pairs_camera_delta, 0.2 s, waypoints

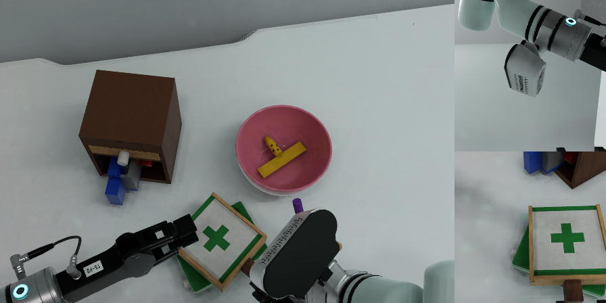R 55 165 719, -39 8 92, 65 -69 33, 32. L -47 87 585, 89 -40 20, 0 43 90, 30. Camera 806, 0 -43 -90

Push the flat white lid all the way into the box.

R: position x=+2 y=-1 z=-7 rotation rx=-0.1 ry=+0.0 rz=+0.3 grip=+1 | L: position x=+0 y=+0 z=+0 rotation rx=-0.1 ry=+0.0 rz=+0.0 grip=+1
